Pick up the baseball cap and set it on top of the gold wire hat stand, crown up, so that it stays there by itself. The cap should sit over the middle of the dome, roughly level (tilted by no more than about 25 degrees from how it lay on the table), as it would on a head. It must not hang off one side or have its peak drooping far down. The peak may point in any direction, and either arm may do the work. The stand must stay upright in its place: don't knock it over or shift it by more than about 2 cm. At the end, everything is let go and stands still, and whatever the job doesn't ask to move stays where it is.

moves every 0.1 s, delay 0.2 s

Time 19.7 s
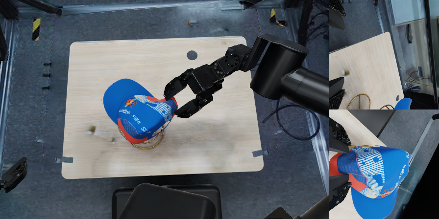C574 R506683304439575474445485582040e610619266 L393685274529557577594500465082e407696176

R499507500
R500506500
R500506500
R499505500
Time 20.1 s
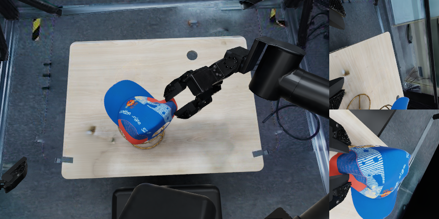C574 R506686304439575473445485582040e610620266 L393685274529557577594500465082e407696176

R499504500
R500502500
R500503500
R500503500
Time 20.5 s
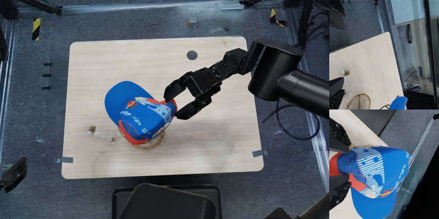C574 R506687304439575473445485582040e610621267 L393685274529557577594500465082e407696176

R500504500
R499504500
R499504500
R499503500
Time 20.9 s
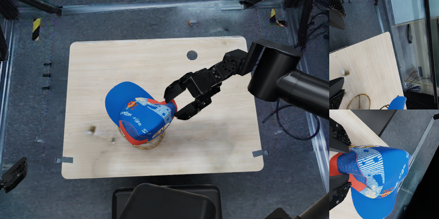C574 R506689304439575474446485583040e610621267 L393685274529557577594500465082e407696176

R500503500
R500502500
R500503500
R499503500
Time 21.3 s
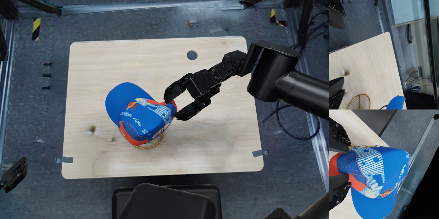C574 R506690303439575473445485582040e610622267 L393685274529557577594500465082e407696176

R500504500
hold
hold
hold
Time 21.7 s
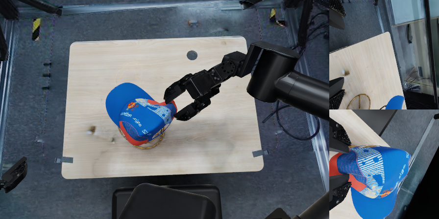C574 R506691304439575474446485582040e610622267 L393685274529557577594500465082e407696176

hold
R500501500499501499531
R500500500499501499531
R500499500500500500526
R500499501500500500511
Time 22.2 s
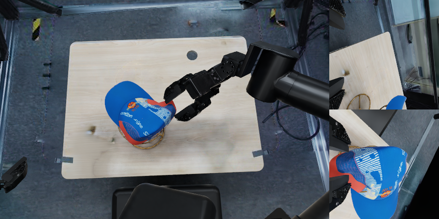C574 R506691303439575473446486583059e609622267 L393685274529557577594500465082e407696176

R500499501
hold
hold
hold
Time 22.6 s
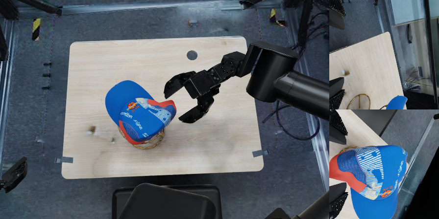C574 R506691304439575473446486583070e610622267 L393685274529557577594500465082e407696176

R502494501
R505489502
R506485504
R506485505
R506486505
R506486504
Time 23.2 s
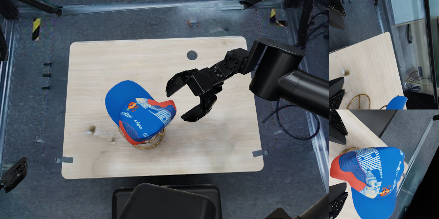C574 R508687304440575473445486583070e610620266 L393685274529557577594500465082e407696176

R506486504
R506487504
R503492503
R501497502
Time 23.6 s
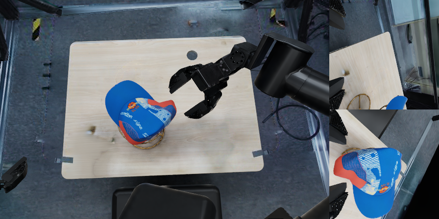C574 R511682305440575473446486583070e611619265 L393685274529557577594500465082e407696176

hold
hold
hold
hold
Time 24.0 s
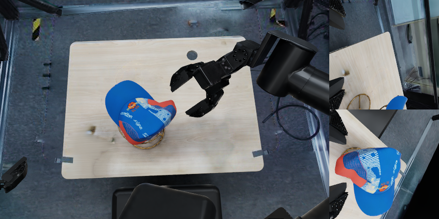C574 R511681306440575473446486583070e611619264 L393685274529557577594500465082e407696176

hold
hold
hold
hold
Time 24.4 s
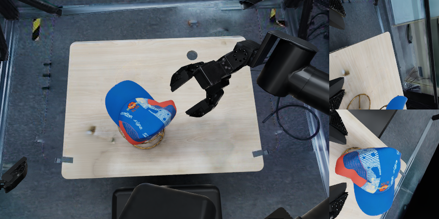C574 R511681306439575473446486583070e611619264 L393685274529557577594500465082e407696176

hold
hold
hold
hold
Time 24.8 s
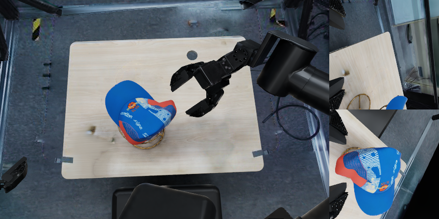C574 R511681306439575473446486583070e611619264 L393685274529557577594500465082e407696176

done
